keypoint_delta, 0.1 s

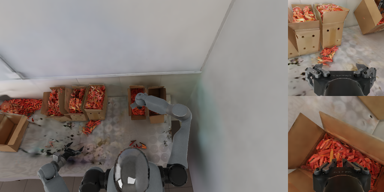R -60 1273 719, -16 93 33, -53 -36 76, 16. L -526 1254 357, 27 57 78, 95 0 -33, 102. Camera 1446, 0 83 55, 100 -1 0

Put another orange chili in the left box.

R500501501504502495496496506
